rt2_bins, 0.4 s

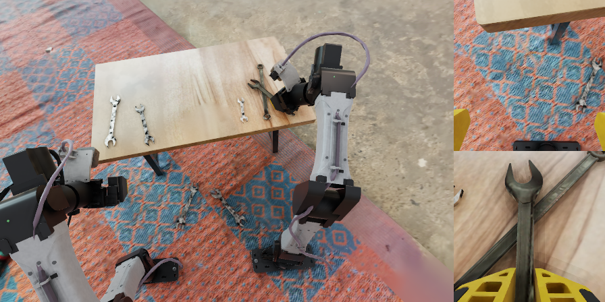R 420 -227 303, 52 46 -72, 64 -76 -2, 12. L 187 258 309, 49 -1 -87, -3 -100 -1, 94. Camera -39 -49 876, 46 -2 -89, -9 -100 -2

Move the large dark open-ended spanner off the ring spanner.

0 132 124 156 124 111 108 255 128 128 128 128 128 128 0
